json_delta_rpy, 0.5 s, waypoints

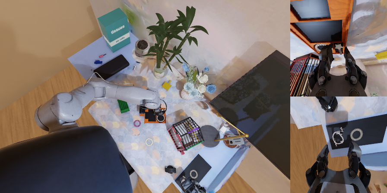R 388 -296 68, -6 34 -94, 99 17 0, 64. L 439 204 24, 23 -12 -97, 46 89 0, 32. Camera 230 -11 1020, 15 33 -93, 91 -41 0

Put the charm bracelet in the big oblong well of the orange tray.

{"right": {"position": {"x": 0.0, "y": 0.1, "z": 0.1}, "grip": 0.52}, "left": {"position": {"x": 16.2, "y": -12.1, "z": 12.4}, "rotation": {"roll": 3.9, "pitch": 6.0, "yaw": -9.1}, "grip": 0.37}}
